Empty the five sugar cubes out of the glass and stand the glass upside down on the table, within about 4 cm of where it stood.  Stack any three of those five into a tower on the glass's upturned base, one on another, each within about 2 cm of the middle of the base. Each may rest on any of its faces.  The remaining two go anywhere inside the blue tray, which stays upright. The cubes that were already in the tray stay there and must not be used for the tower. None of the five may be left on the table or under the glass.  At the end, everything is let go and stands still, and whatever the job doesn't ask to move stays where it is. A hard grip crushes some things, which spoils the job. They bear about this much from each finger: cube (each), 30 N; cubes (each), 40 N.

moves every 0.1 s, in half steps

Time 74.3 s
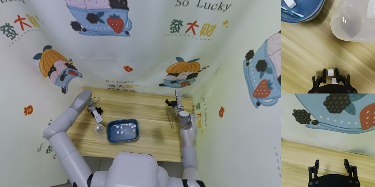C563 R562765374490560579599501512070e577753249 L414798351508599489418500443023e395692293

L500502500500502500484
L498500502500500500489
L498500502500500500494
L500500502500500500494
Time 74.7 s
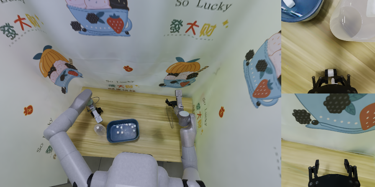C563 R562765374490560579599501512070e577753249 L413798351508599489417500444015e395692292

L502500500500500500494
L500500500500500500504
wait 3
L501474496500496500500
L501448492500490500500
L504444487500478500500
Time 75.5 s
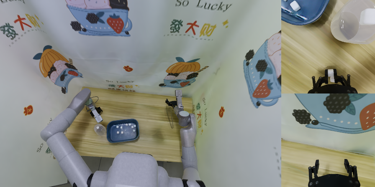C563 R562765374490560579599501512070e577753249 L414792350508599489421500439015e393689290

L508454479500468498500
L509462471500464498500
L507464471502462500500
L509466471500464500500
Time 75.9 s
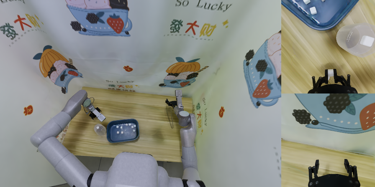C563 R562765374490560579599501512070e577753249 L415785345511599492440500420015e386685283

L510466469500464498500
L509466471500464500500
L510466469500464500500
L511466472500464498500
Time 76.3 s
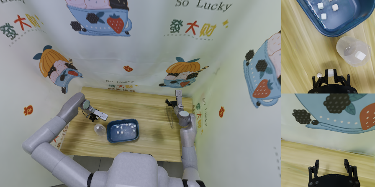C563 R562765374490560579599501512070e577753249 L417779339513599495463500407015e381683275

L510466469500464498500
L509466471500464500500
L511468472500464500500
L511470472502464498500
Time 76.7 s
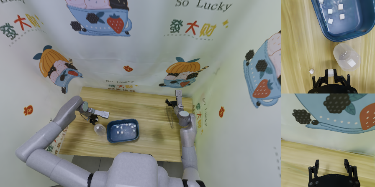C563 R562765374490560579599501512070e577753249 L419773333513599498490500401015e377683267

L510472469502464498500
L511476472500462498500e486498463
L511478472500462498500e488500467
L507482471500464500500
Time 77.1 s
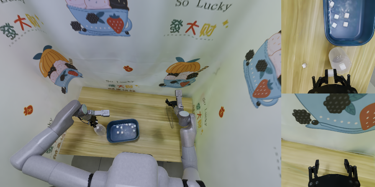C563 R562765374490560579599501512070e577753249 L420769327514599502518500402015e374684260

L509486471500466500500
L507492483502480500500
L506494487502482498500
L507494485500478498500
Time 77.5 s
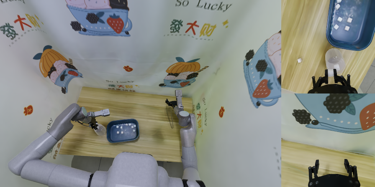C563 R562765374490560579599501512070e577753249 L421767323513599505535500406015e372685255

L507494483500480500500
L504496489500488500500
L504496491500488500500
L504496491500484500500
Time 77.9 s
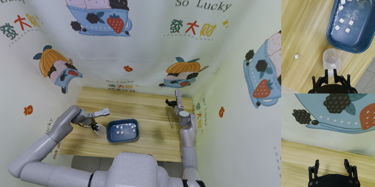C563 R562765374490560579599501512070e577753249 L422766321512599506545500411015e371687253

L504496487500484500500
L504498487500484500500
L504500491500492500500
L501500496
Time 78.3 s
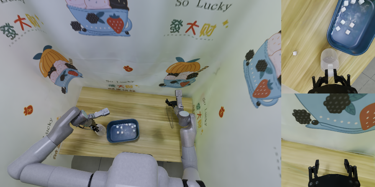C563 R562765374490560579599501512070e577753249 L423766319512599507552500415015e371687252

hold
hold
hold
L500508498
L500514500
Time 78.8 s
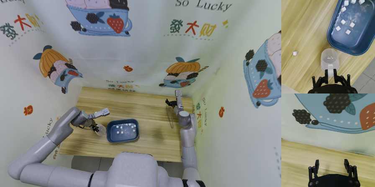C563 R562765374490560579599501512070e577753249 L423767319512599508552500415015e371687252

L500518498
L498512498
L498510498
L500512500
